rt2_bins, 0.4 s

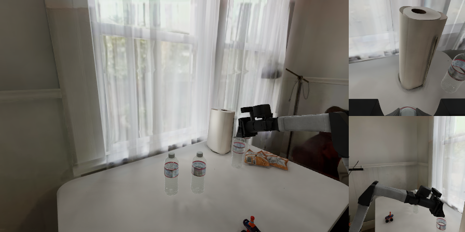R 563 -170 191, 88 -26 -40, -29 -96 1, 24. Camera 65 620 551, 79 -55 -28, -57 -82 1

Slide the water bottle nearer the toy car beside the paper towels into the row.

0 87 175 134 129 127 152 255
